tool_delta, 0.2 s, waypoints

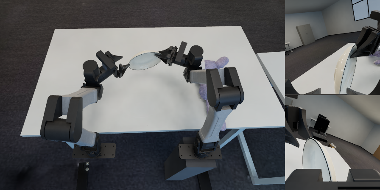R 84 650 626, -93 -6 35, 34 -43 84, 10. L -81 643 568, 72 -4 69, 68 25 -69, 52. Camera 846, 1 86 51, 100 -1 0

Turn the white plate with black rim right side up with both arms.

R495512497499503510490 L498499501501505505499
